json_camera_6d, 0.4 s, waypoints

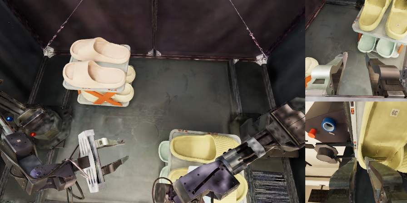R 158 287 535, 43 48 77, 10 -87 49, 15. L -87 144 534, 67 -5 74, 32 92 -23, 34. Camera 850, 0 -40 -91
{"right": {"position": [0.158, 0.287, 0.535], "rotation": [-0.900, 0.132, 0.416, 0.098, -0.867, 0.488], "gripper": 0.015}, "left": {"position": [-0.087, 0.144, 0.534], "rotation": [0.667, -0.386, -0.637, 0.318, 0.921, -0.225], "gripper": 0.034}}

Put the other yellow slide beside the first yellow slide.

{"right": {"position": [0.191, 0.229, 0.505], "rotation": [-0.898, 0.118, 0.423, 0.117, -0.864, 0.489], "gripper": 0.033}, "left": {"position": [-0.087, 0.143, 0.534], "rotation": [0.667, -0.385, -0.638, 0.318, 0.921, -0.224], "gripper": 0.034}}
